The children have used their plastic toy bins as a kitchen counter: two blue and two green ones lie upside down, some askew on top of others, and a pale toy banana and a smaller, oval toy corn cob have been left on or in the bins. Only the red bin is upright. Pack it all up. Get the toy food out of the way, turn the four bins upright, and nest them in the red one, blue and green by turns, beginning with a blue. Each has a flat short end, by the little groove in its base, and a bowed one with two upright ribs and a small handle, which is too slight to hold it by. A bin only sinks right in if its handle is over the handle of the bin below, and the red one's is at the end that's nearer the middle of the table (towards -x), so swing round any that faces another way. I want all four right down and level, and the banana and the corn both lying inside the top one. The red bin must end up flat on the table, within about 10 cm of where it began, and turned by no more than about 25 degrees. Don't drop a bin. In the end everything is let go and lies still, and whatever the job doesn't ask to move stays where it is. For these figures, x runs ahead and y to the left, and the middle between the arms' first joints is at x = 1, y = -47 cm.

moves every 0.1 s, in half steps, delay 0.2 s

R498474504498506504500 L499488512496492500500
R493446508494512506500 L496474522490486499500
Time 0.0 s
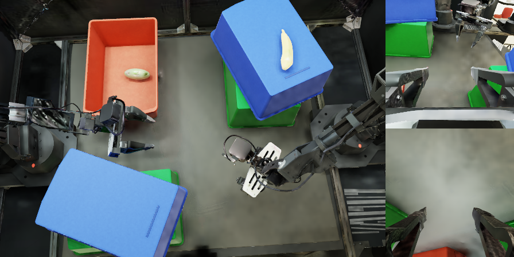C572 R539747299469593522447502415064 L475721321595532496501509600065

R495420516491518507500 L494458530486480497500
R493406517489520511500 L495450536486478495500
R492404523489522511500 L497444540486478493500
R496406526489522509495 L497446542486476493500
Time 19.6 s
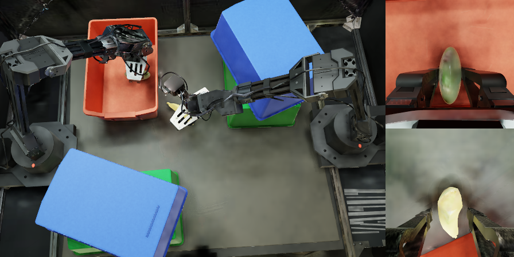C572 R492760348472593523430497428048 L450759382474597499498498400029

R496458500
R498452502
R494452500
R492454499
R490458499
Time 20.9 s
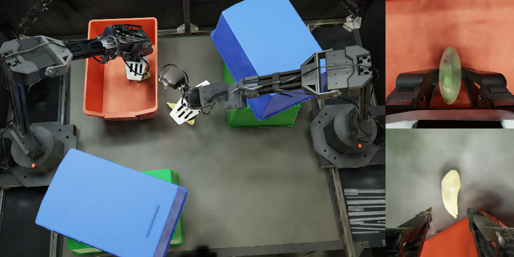C572 R494748348473594523430497429048 L450759383474597499498499400029

R488486499
R488484499
R490486499
R492488499
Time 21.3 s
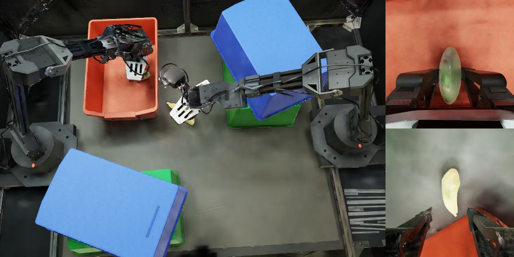C572 R493748348473593523430497429048 L450759383474597499498499400029

R494492500
R496496498
hold
hold
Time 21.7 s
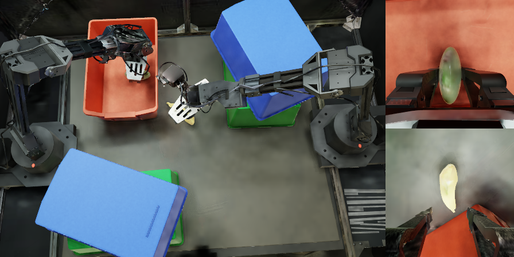C572 R492746348471593523430496429048 L450759383474597499498499400029

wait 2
R504470506502494496500 L502464502
R505442512503488492500 L502430502502498500490
R512406521503480490500 L515396515511496493490
R520388526501476488500 L524382522519496487490
R530376528497476492500 L526374524521496484490
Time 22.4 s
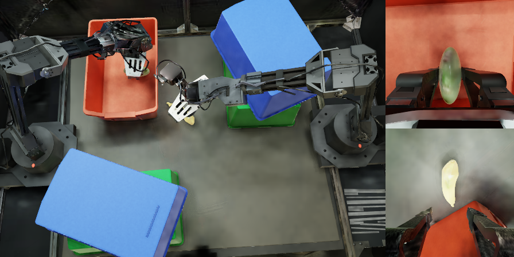C572 R493738349473594522437500422048 L451749384475597501499501400029

R538376527494474494500 L525372516521500484490
R548380526494472500505 L514370507519506487490
R554380524492470503505 L506368498517512491490
R562388527491468509500 L499372486512524497490
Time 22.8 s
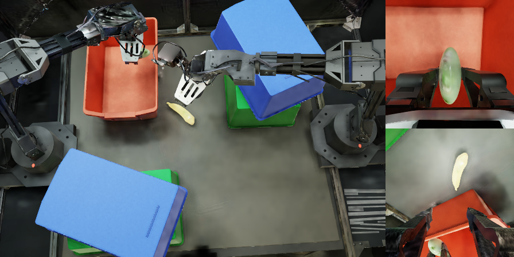C572 R499715353473595516453501412050 L454727388485598513501513401029

R568392527491468513500 L494380475510534503490
R568416527493474516500 L496416472506534506490
R564442523493480514500 L500446474502532506490
R561458521493482512500 L504464478499530508490
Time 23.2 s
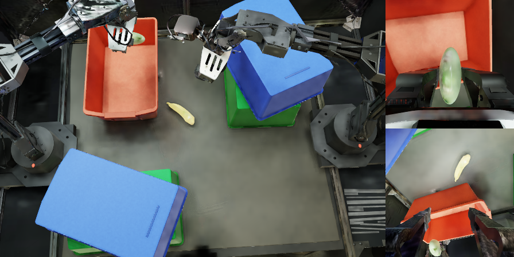C572 R510694358462592506472495404052 L453706385489597522484520403029

R543480513494488506500 L505478484500520506490
R545488517493488508505 L511488485500520506490
R553492520493484510505 L517494483498524506490
R566484527495484512500 L522496480495528508490
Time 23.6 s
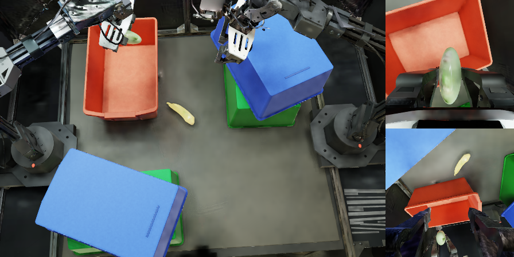C572 R519685361454589501483493402054 L453701382489597523469519407029

R547496522494490506500 L519496485498520506490
R549506522494490506500 L527510484496520504490
R554514526493486508500 L537520483496526506490
R568512535493484510500 L546526479495528508490
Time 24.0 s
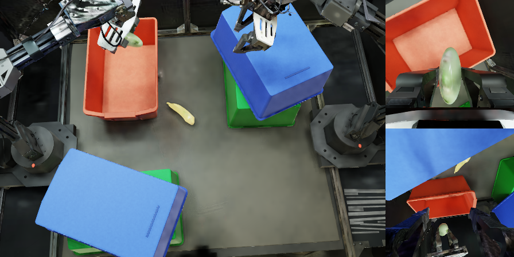C572 R528679366447585498492492401057 L455699379489597523457517411029

R548516528492490505500 L539524483496522506490
R546522526490490503500 L545532483496522504490
R552528528488484503500 L556540482496524506490
R565526541488484503500 L566548477494528506490
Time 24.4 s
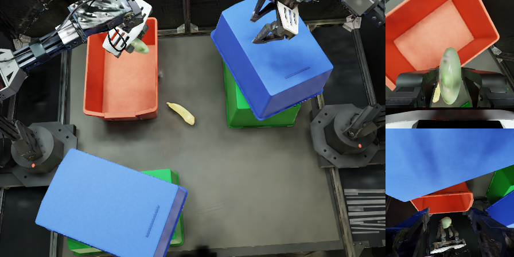C572 R540678371442581493503493400057 L461701376490597523444514419029

R548526532488490501500 L552540482496522504490
R548526528486488501506 L549540484496522504490
R554526528486482501506 L556546482498526506490
R567528541486482501500 L564554479498528506490
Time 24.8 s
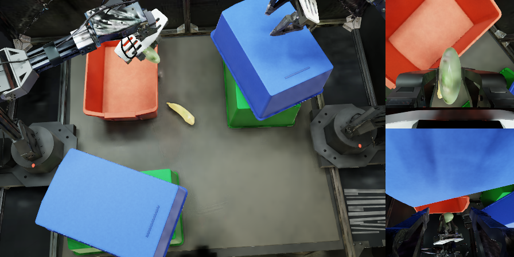C572 R550678377441579487513494401059 L469706373492597522433511427029

R548528534486488501500 L550544482498522504490
R548520532488488501500 L545542485498522506490
R554516532492484501500 L545544487498524506490
R567516537494482504500 L549550484497528508490
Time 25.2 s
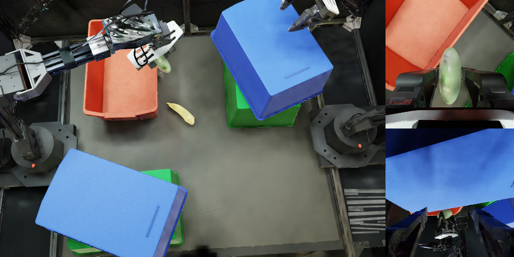C572 R560680381442579481521492403062 L476712371493597522423509436029

R552516532492490503500 L539540485500522506490
R548526530494490506500 L539542485500522506490
R554536530497486508500 L543546487500526506490
R566544535499486510500 L547552486499530508490
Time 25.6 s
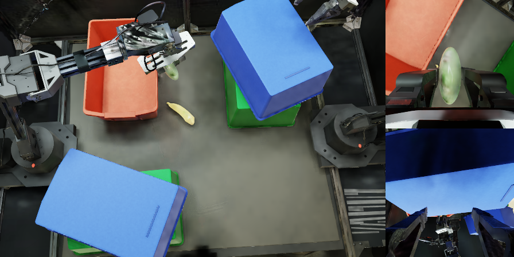C572 R571681386443578477530494405062 L482717369493597522415506448029

R548538524496492506500 L535540489500520506490
R533556517485492513500 L541546487502522504490
R525576514480488523500 L549558486502528504490
R527582516478490526500 L554566482502530506490
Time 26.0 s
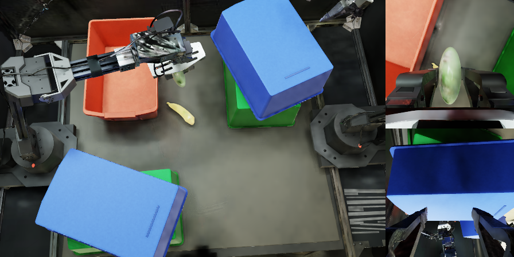C572 R581685391441577476539501408062 L489724367493597523408503461029

R521572512476496528500 L554568478502530506490
R512562505474496530500 L554572478502528504490
R508560503472496530500 L554574478500528502490
R506546500476498522500 L541554485500520502490
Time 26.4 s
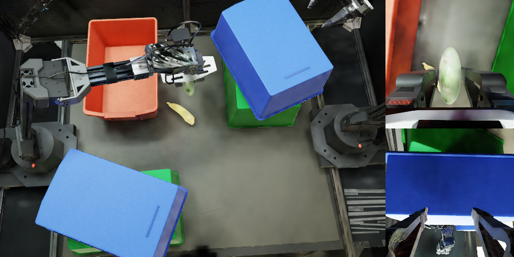C572 R585695393432566468544502410062 L497735364494597524402500478029

R502538498478500524500 L535556485500516502490
R502534496478502530500 L533568482500516502490
R502536498476502532500 L534576480500516502490
R502534498473504538500 L523572484500512500490
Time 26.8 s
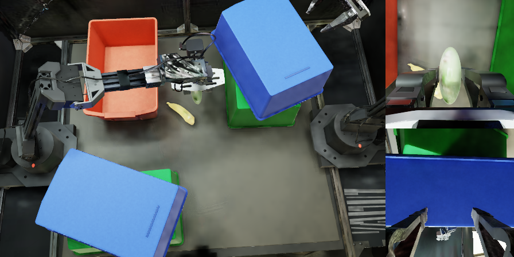C572 R585701393424553462546502411062 L503745362496597524401499489029

R500534496473506544500 L513568491502506500490
R477540484477506532500 L505560492
R452544474483506517500 L496554494
R458534477487502507500 L494536494
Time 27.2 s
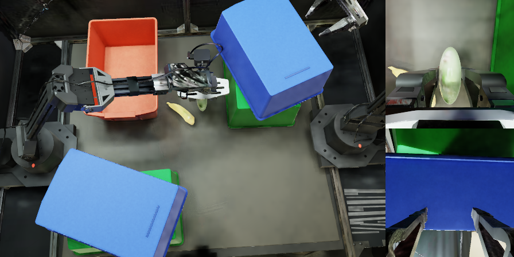C572 R585705393415534460543503410062 L507754362498597525400500493029

R475520484490500505500 L497526492500502502514
R491510489492500505500 L495520492500502502513
R495506492492500505500 L495518492500500504512
R496506494492500505500 L495516492
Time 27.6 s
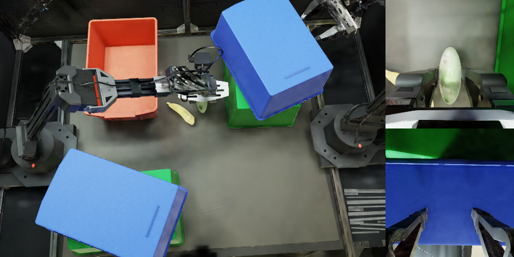C572 R580709390414532460542502409062 L507757362499597525400500494040

R496506494492500505500 L495514492
R498506496494500504500 L498510494
R498506498494500502500 L498508496
R500504498 L498504496500500502507
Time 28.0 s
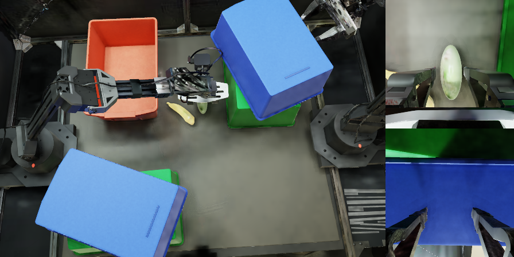C572 R580709390414531460542501409062 L506758361498597525400499494042

L498502500500500500507
L498478498
L498452500
L500424498502506496500
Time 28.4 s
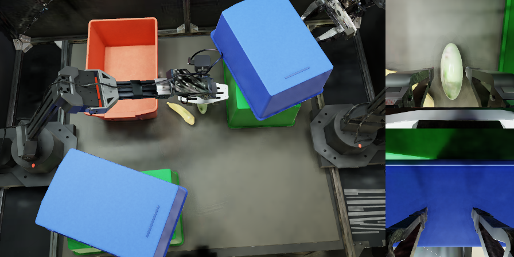C572 R580709390413529459542500409062 L506759360497597525400498494048

L508396501505512490500
L510412501505512490500
L508424501509522487489
L504430498515532485489
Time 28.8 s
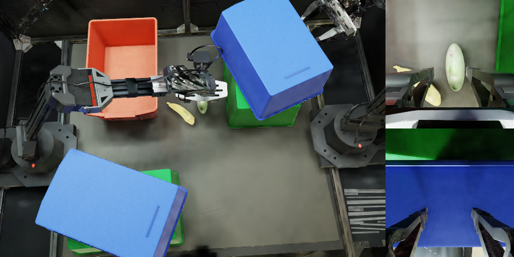C572 R580709390413529459542500409062 L505749360498596526400498498048

L510428501517540481485
L516432501519542481491
L521436508519542481487
L525436510519542481491
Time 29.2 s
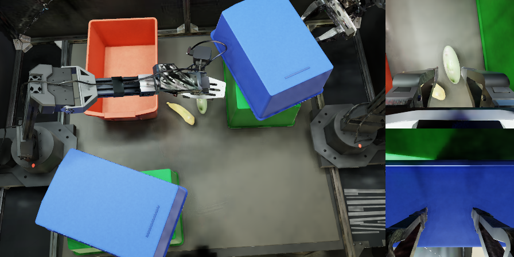C572 R580709390413529459542500409062 L506741360509594533401504517032

L529438512519540483487
L527438512519540483491
L523440510519540483489
L523436510519540481493
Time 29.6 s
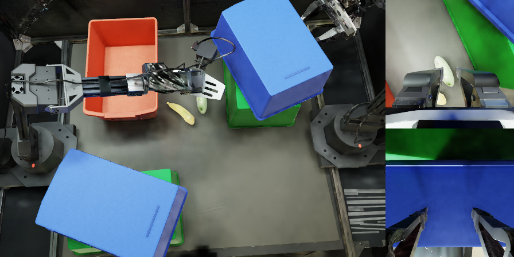C572 R580709390413529459542499409062 L510734361526589538410509542016

L523438510521540482491
L521438510522538480500
L521438512524538480500
L519440513523536482500
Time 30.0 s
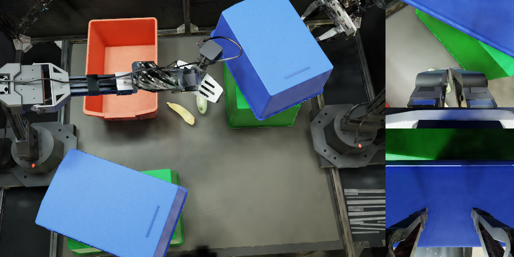C572 R580709390413529459542499409062 L515725361546580538427510567000

L521438518524536480500
L521440516524534480500
L519446513524532480500
L521450514524530480500
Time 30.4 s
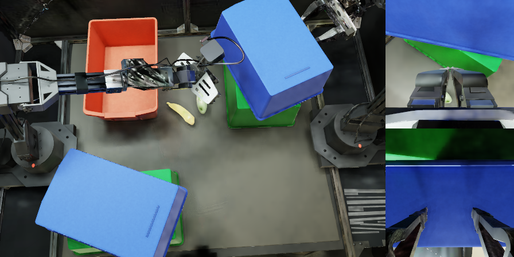C572 R580709390413529459542499409062 L518718361560572536444505582000

L525462518515518485500
L526470524507506490500
L524476524502500494500
L526480522500498494500
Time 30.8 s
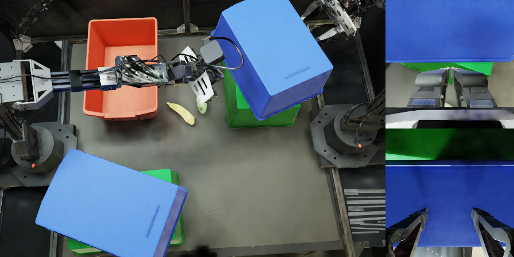C572 R580709390413529459542499409062 L523712362571562533459499591000

L522484524
L522484522
L518484521
L518484523
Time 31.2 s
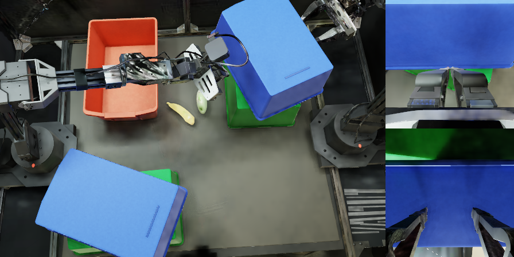C572 R580709390413529459542499409062 L525712363571562533459500591000

L518484521
L515484519
L509488519
L507486519
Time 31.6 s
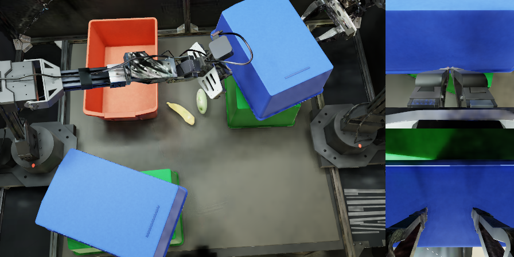C572 R580709390413529459542499409062 L528712364571562533459500591000

L507484519
L507484517
L505486516
L503488514
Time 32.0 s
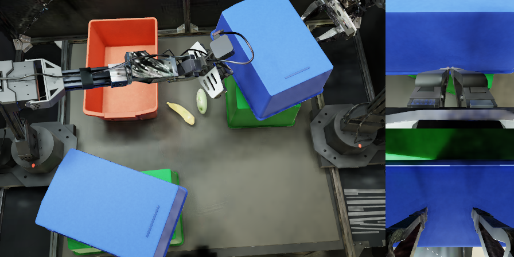C572 R580709390413529459542499409062 L528711364572562533459500591000

L503492508
L504494502
L502498498
hold
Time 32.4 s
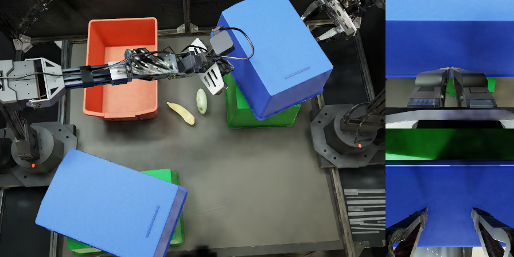C572 R580709390413529459542499409062 L529710366572561534458500591000

hold
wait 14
R490500495 L508500503
R483502491 L517500507
R481500491 L517500507
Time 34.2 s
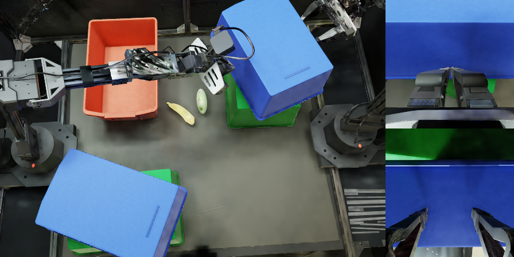C572 R580709390413529460542499409062 L529710366572560534458500591000

R485498491 L516496507
R489498491500498502500 L512494507
R487498491 L510494507
R487498491 L512494507502500498500
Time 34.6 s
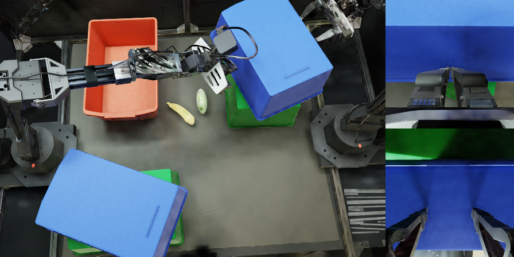C572 R578710389413530460542500409062 L531710367572561533458500591000

R485498489498496502500 L511492509
R481498485498492502500 L511488511504500494500
R477498480498490502500 L513484513505500492500
R472498474496488504500 L515480515505500490500
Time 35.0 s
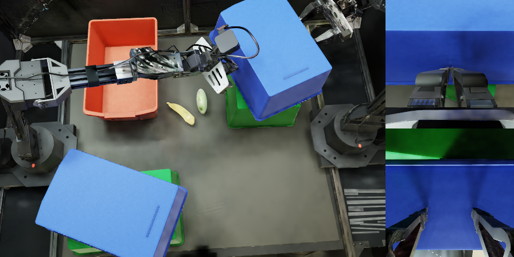C572 R577710389413529460542500409062 L531710367572561533458500591000

R466496469496486504500 L515478519505500490500
R464486471496484506500 L516464521507500486500
R462476469497484508500 L516450521507500484500
R454450466495488510500 L507426519509504481500
R445424464495490512500 L497402518510506479500
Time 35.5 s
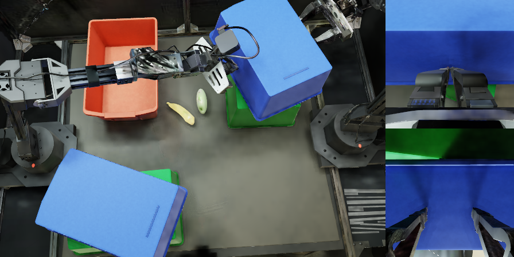C572 R577709388413529460542499409062 L532710367572561533458500591000

R425408460497496514500 L475378518512510475500
R409404455499498514500 L459368515510512471500
R402410448499500514500 L449376506508514471500
R400420446499500516500 L448384500506514470500
